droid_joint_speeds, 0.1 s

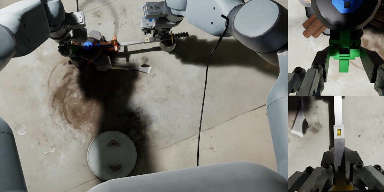R joints 6 81 -102 37 54 -8 -42, 553 -81 72, 0 24 -97, 100 0 0, 15. L joints -16 -76 118 -47 -58 13 39, 549 221 87, 0 0 -100, -100 -1 0, 42. Camera 117 19 1204, 20 -3 -98, -14 -99 0

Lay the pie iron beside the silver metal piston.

[0.00, 0.00, 0.00, 0.00, 0.00, -0.01, 0.00, 0.65, 0.01, -0.05, 0.01, 0.05, -0.01, 0.07, 0.02, 0.39]
